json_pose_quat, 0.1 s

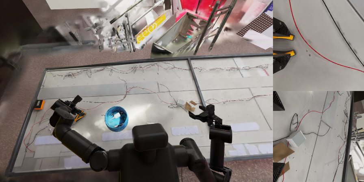R 365 -445 161, 72 31 -62, 37 -93 -2, 103. L 430 549 -8, 8 -22 -97, -68 -72 10, 36. Camera -21 60 1229, 48 -3 -88, -5 -100 1
{"right": {"position": [0.365, -0.445, 0.161], "rotation": [0.093, -0.884, -0.167, -0.427], "gripper": 0.103}, "left": {"position": [0.430, 0.549, -0.008], "rotation": [0.086, 0.925, -0.361, 0.079], "gripper": 0.036}}

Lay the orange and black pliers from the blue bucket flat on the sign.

{"left": {"position": [0.429, 0.549, -0.009], "rotation": [0.086, 0.925, -0.360, 0.080], "gripper": 0.066}}
